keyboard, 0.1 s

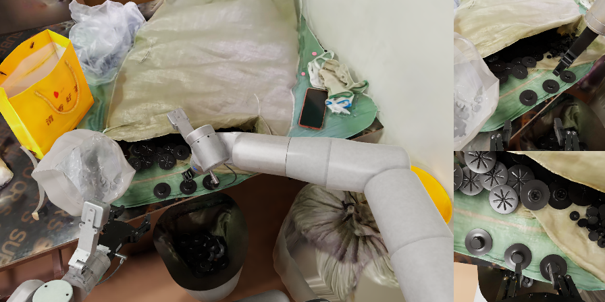R -83 807 390, -18 95 24, 86 3 51, 39. L -224 744 247, 27 50 82, 95 0 -32, 62. Camera 876, 0 87 50, 100 0 0

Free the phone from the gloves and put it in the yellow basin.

R> d9 r3 w2 e4 j1
